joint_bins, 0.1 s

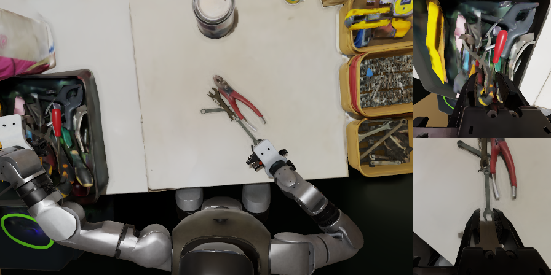R joints 1 -52 19 -45 54 55 -12, 190 -101 29, 48 42 -77, 62 -78 -3, 22. L joints -91 92 -87 48 -36 65 -60, 213 474 170, 15 23 -96, 18 -96 -20, 32. Camera 292 -7 874, -9 6 -99, 0 -100 -6

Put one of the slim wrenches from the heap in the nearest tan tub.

124 132 133 133 124 127 129 65 128 128 128 128 128 128 128 100
